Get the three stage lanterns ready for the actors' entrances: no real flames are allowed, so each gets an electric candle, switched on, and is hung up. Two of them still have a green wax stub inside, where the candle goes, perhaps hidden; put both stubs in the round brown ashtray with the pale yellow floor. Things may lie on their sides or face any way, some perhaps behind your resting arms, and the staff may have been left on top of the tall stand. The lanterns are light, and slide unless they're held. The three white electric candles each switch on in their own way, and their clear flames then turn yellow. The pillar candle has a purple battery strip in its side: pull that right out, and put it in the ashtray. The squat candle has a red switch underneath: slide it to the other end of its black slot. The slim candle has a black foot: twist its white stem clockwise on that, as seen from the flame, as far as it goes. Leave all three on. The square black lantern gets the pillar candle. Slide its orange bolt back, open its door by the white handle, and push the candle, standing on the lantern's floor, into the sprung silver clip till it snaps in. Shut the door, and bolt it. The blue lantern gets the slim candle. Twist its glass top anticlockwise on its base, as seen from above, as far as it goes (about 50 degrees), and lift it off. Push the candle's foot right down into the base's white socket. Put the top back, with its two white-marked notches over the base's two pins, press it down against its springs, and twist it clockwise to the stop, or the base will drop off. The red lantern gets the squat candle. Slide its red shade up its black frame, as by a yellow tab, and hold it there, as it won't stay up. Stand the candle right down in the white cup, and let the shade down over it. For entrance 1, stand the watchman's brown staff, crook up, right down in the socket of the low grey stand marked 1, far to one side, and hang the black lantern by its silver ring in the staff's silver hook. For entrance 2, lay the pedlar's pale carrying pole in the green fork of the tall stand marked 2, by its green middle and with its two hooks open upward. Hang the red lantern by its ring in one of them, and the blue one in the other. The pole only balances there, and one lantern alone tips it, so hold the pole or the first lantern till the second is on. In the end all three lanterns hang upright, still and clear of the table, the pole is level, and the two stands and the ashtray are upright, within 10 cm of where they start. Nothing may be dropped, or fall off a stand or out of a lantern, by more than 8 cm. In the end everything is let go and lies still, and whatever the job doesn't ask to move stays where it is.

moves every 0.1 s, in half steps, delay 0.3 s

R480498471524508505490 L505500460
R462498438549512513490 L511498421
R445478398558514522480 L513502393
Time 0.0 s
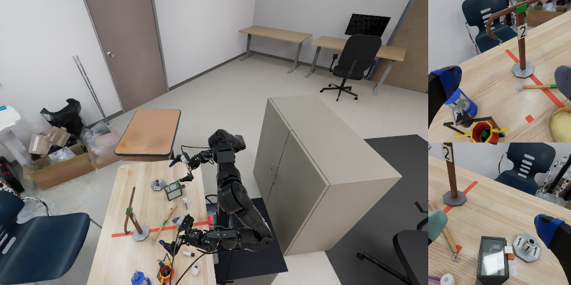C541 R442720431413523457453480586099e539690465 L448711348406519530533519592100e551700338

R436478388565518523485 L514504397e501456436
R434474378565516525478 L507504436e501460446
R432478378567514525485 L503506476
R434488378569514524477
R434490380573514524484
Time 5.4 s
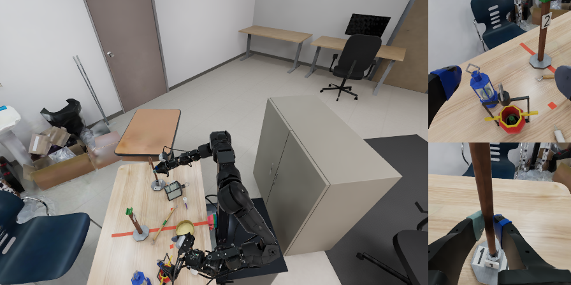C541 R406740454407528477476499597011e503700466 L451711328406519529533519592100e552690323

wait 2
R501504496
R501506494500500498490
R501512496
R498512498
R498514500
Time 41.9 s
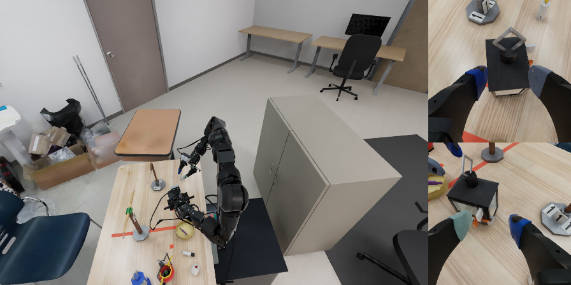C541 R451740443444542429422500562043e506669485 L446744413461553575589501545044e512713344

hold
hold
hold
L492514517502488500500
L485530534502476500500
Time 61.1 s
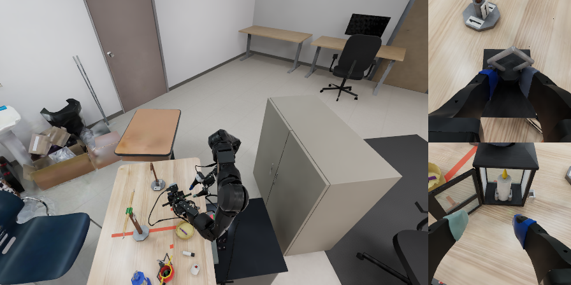C541 R468758425420539454449498586054e530692469 L441750421461552576589501545022e502711348

R496510413
R458518438
R437524461
R438528463
R461516487
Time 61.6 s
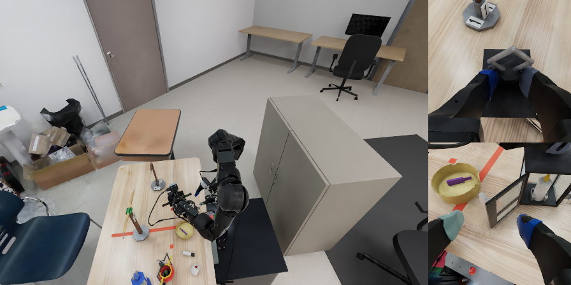C541 R475756410423543453448500585061e535691466 L441750421461552576589501545022e502711348

R480506513
R501502540
R509500556
R512502562e511476522
R503502565e507478519
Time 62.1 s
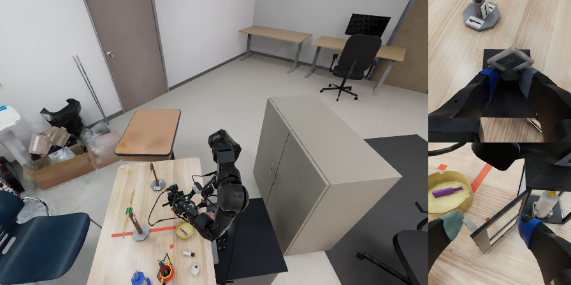C541 R466760407423542452447500585061e530698462 L441750421461552576589501545022e502711348

R491502565
R485500563
R476500557
R469500552
R466500542
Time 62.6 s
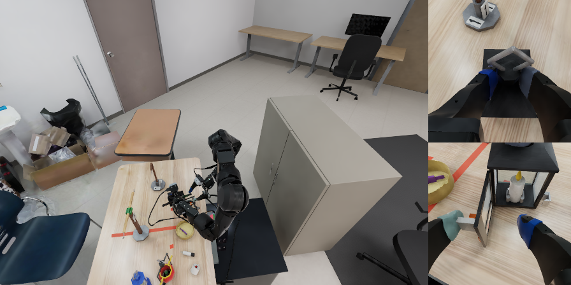C541 R466760422422541452447499585062e530693467 L441750421461552576589501545022e502711348

R463496531
R503484523500502502500
R540474520500504500500
R547504478501538494477
R530532442501570492477
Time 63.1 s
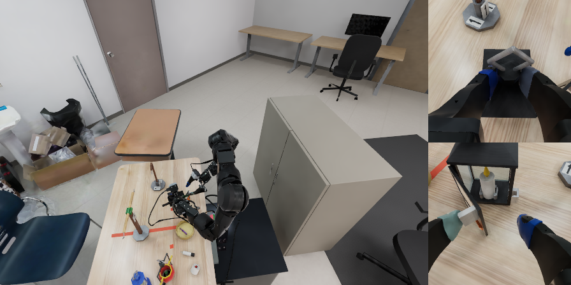C541 R461761432423543453447500585062e527692471 L441750421461552576589501545022e502711348

R519534418493572495473
R511528433495558495485
R501516466498530498492
R498504486498508500500e506508471
hold
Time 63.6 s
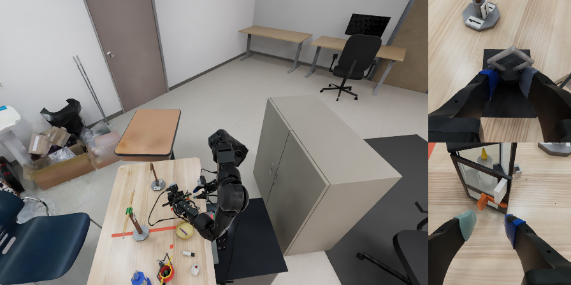C541 R469765425412547490488499599030e539696457 L441750421461552576589501545022e502711348

hold
hold
hold
R484508496
R468516498
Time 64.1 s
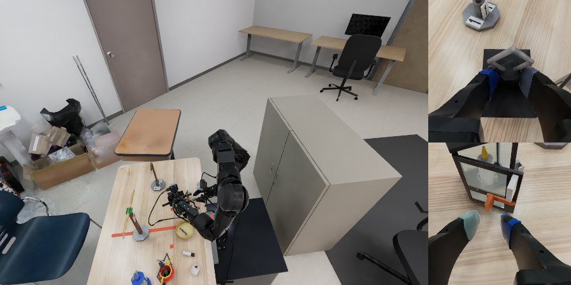C541 R468765423411546498497499600026e541699449 L441750421461552576589501545022e502711348

R454518498
R452516499500500502500
R455510504500476500500
R454502512500456502500
R451496518503446505500
R450496509502444502500
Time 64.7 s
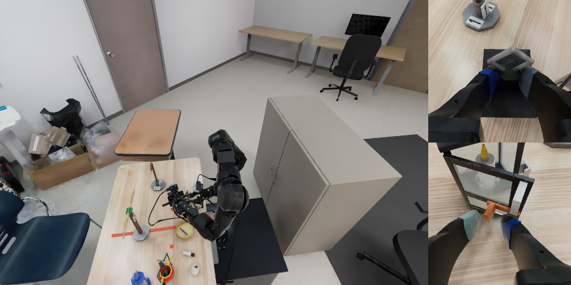C541 R462770421412548494493500600026e535702449 L441750421461552576589501545022e502711348

R461496503502462502486
R471496502502482502486
R491498493500492500481
R495498495500496502487
R493498505500498502495
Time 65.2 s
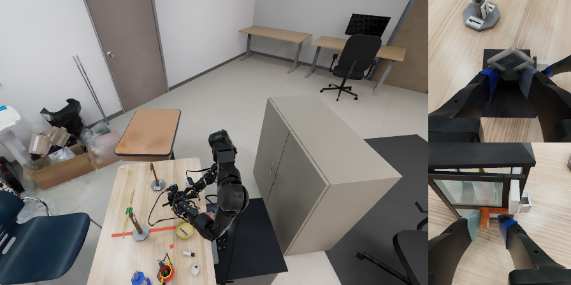C541 R452770424420547463457500590016e524702461 L441750421461552576589501545022e502711348

R490498511500498500495
R488498516500500500495
R485498518
R485498518
R486498516
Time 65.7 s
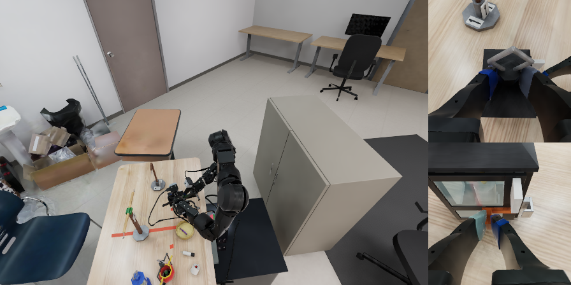C541 R451770424422547460454500589006e523702461 L441750421461552576589500545022e502711348

R490498511500500502517
R493498509500500502517
R512488514502500500513
R532474514
R545472512
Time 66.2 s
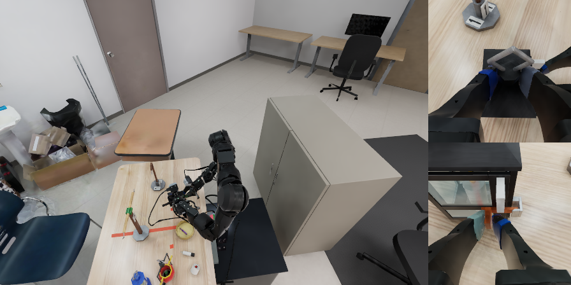C541 R450770427422548459454501589014e522701463 L441750421461552576589501545022e502711348

R543474510e537472513
R521480507
R504490503
R496494497
R496494497
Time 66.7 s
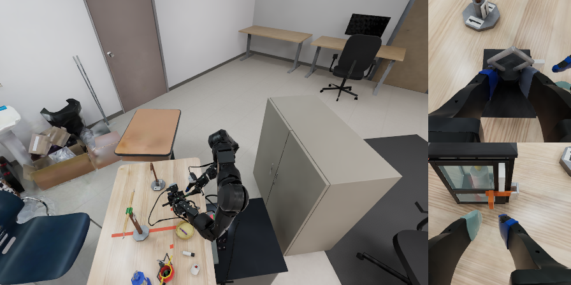C541 R458766430422549460455500589021e527696466 L441750421461552576589501545022e502711348

R496494499
R496494497
R498496498
hold
hold
hold
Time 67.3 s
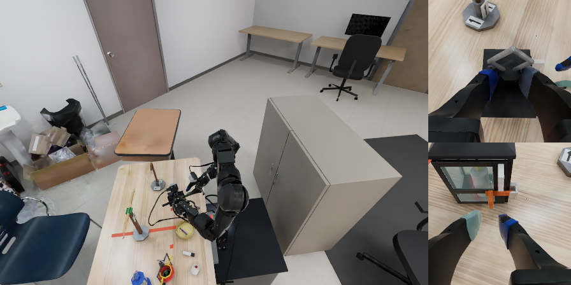C541 R458765430422548460455500589021e528696466 L441750421461552576589501545022e502711348

hold
L500500500500500500523
L500500500500500500523
L500500500502498498516
hold
R519464491493506521511 L510488483
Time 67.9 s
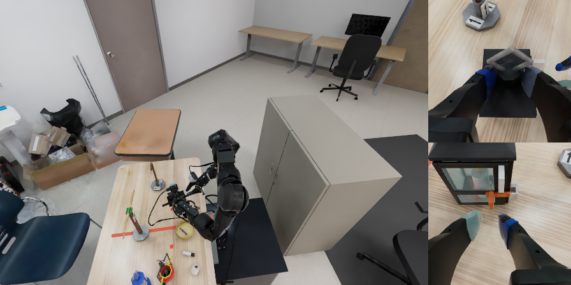C541 R458765430422548460455500589021e529695466 L441750421461552576589501545034e503711347

R539426481486510543511 L521476466
R497418465479502535517 L532456440496488501500e547498440
R437420457478494525512 L540440427494476501500e567494435
R420442465487494520507 L545436409494466501500
R442478478495498509500 L542438397494462501500
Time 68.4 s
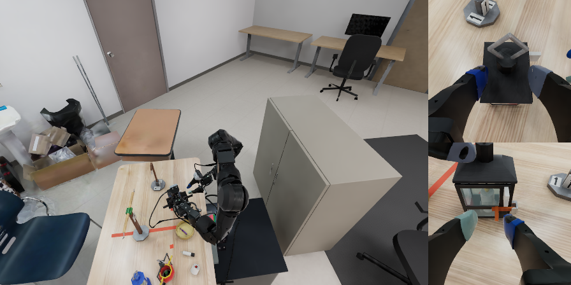C541 R461756428414531460457497590034e532694465 L444748415460553575588501547043e507711343

R475502489 L538452384494464499500
R491504495 L533456379496468499500
R498506498 L525468372494472497500
R500506498 L523470372494474497500
R501504496 L518474369494474499500
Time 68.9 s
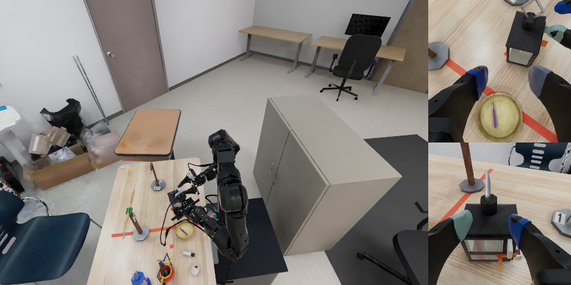C541 R450746422412517455455499589043e529697464 L453735389441558556571505570043e525704325

R501504496 L516480369496476497500
L512486366495476495500e533392454
L508488366495476495500e528402472
L504494365495476493500
L501500361495476489500
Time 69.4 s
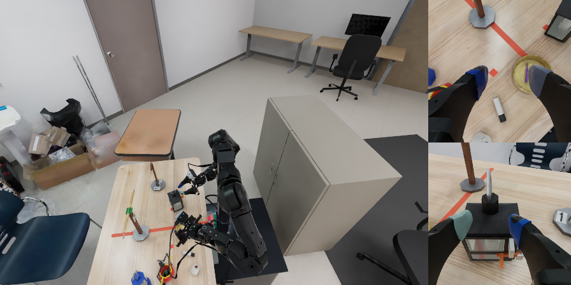C541 R450747422412518455454499589043e529697464 L458729356432561540553505585043e538683309

L478506382500468486500
L455514401503462480500
L465508447502478488500
L485500476496494497500
L501504496
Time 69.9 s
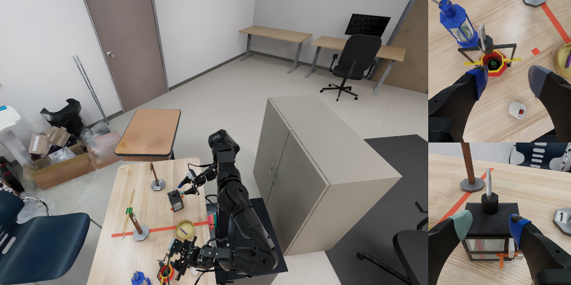C541 R450747422412518455455499589043e528698464 L456728326430568523532500595043e542670306

hold
hold
hold
hold
R479504489
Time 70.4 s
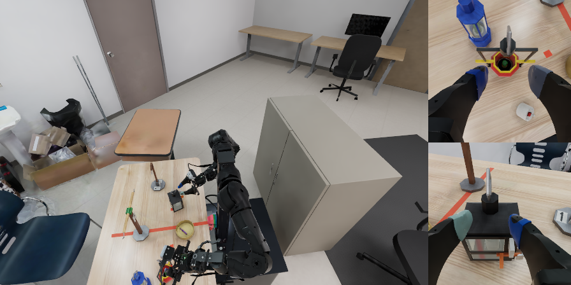C541 R450747422412518455455499589043e528698464 L453729321432571519526500596043e537668303

R461508478
R453506475
R457508478
R476506487500500502466
R491500495500500502466
R500500500502500500479
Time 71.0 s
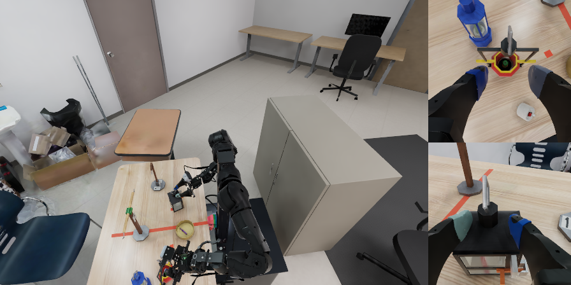C541 R444748419412518456455500589043e525701461 L453729321432571519526500597043e537668303

R500500500502500500488
R502500500500500500488
R502500500500500500488
R498480502
R496460501
R451444520500512502490
R400428537499524506490
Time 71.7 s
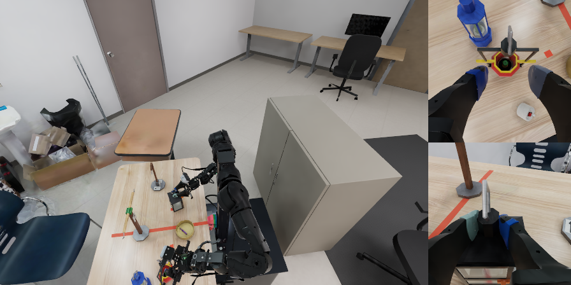C541 R440749417412518456455500589022e522703460 L453729321432571519526500597043e537668303

R366416548499530510490
R360410550498528512490
R390428539498522512490
R419442529498518512490
R460472515497510504490
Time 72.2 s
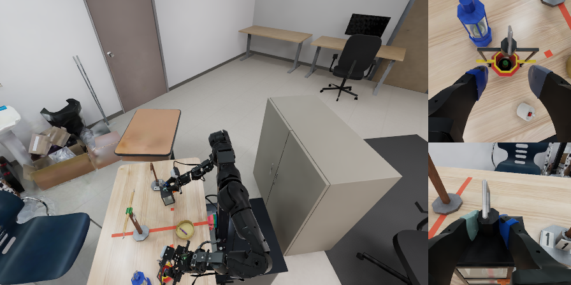C541 R427742422408524467466501594022e519703461 L453729321432571519526500597043e537668303

R481480507497504504490
R492484503499500506490
R494484503499500506490
R494484503499502506490
R494482501499502506490
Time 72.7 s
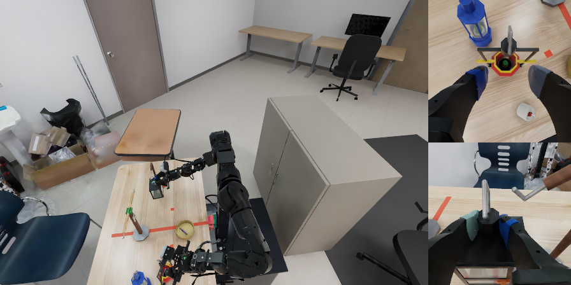C541 R411733428405522478478500598022e510705459 L453729321432571519526500597043e537668303

R494484499499500506490
R496488499
R498494502
hold
hold
hold
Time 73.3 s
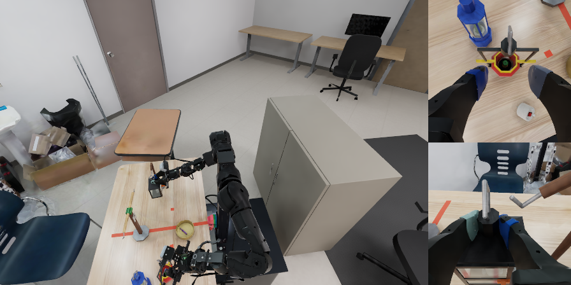C541 R410732429404519479478500598022e510705459 L453729321432571519526500597043e537668303

hold
R495500522
R490498543498498500490
R490508547
R493518537
R498528516
R499532508
R499522504
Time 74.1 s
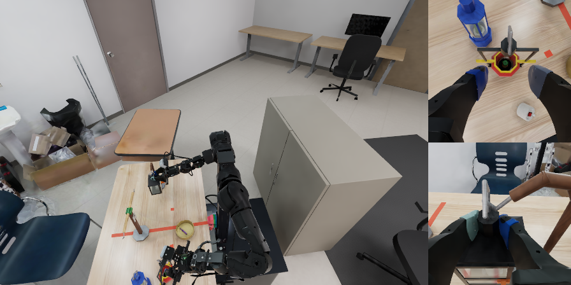C541 R409731435404518478478501597022e509704461 L453729321432571519526500597043e537668303

R502512498
R502506498
R500506498
R502506498
R502506498
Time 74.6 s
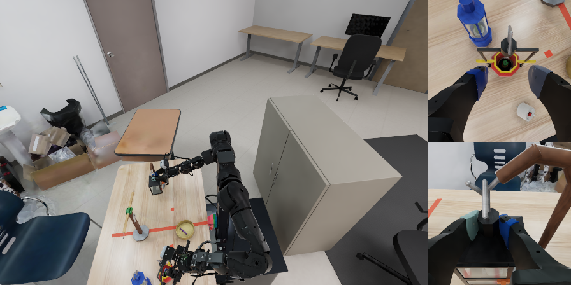C541 R409735437404518478478501598022e508704460 L453729321432571519526500597043e537668303

R502504498
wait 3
R500502500500500500521 L489510505
R500502500500500500521 L480522511
R500504500500502500515 L485516506
R502506500 L494504497
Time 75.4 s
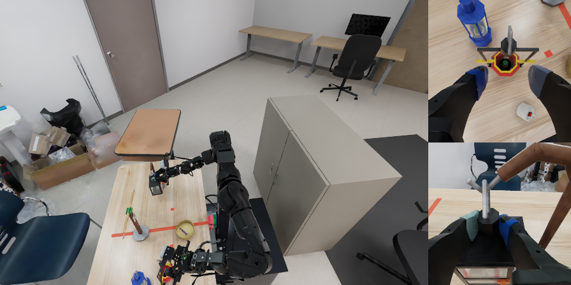C541 R409735437404518478478501598024e508704460 L453729321432570519526499597043e536668303

R524500505 L494496497
R544496514
R552498515
R548496515
R529496508 Le508510503
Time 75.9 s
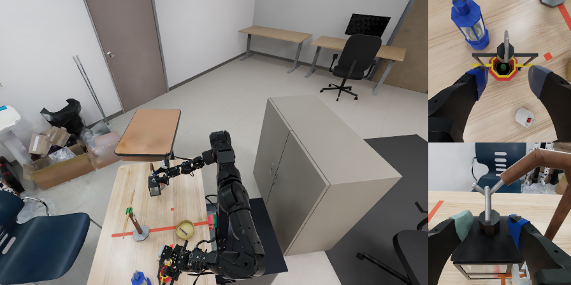C541 R409734436404517478478501598041e509705460 L451731323432571519527499596043e530665301

R511500506 Le508510503
R501500504
R501500504
R501502504
R501502504
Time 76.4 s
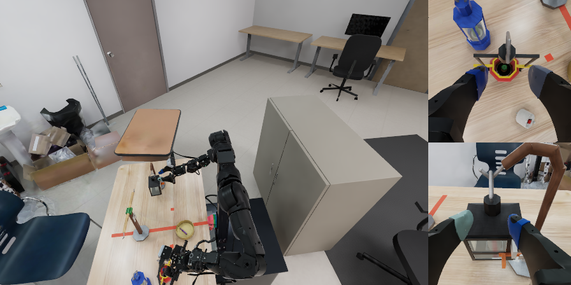C541 R418733438404517478478501597041e517702463 L450731322431570518526500597043e531666301

R501502504
R501502504
hold
hold
hold
L485518504
